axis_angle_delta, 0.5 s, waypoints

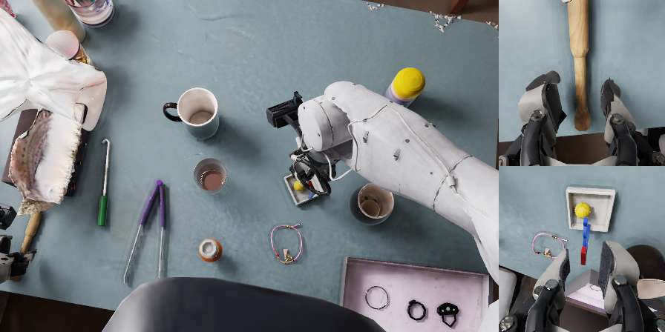R 414 -87 100, -14 4 -99, 56 -82 -12, 31. L 174 463 26, 36 -4 -93, -9 -100 1, 40. Camera 189 -6 1039, 23 4 -97, 17 -99 0

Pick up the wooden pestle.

right position: -1.1 -2.0 1.3; rotation: 0.69 -0.67 0.27 8.6; gripper: 3.2
left position: 0.4 -0.1 -1.2; rotation: -0.87 -0.42 -0.26 0.1; gripper: 4.0
